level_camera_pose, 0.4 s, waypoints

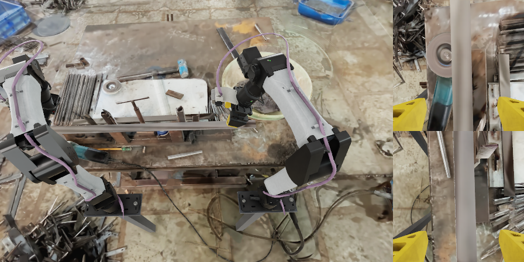R 96 598 430, -42 91 5, -1 -5 100, 63. L -541 609 428, -41 91 3, 0 -3 100, 64. Camera 849, -2 85 52, 100 3 0
R524650357458591505499495600063 L365652357459591503500497600064

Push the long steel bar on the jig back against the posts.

done
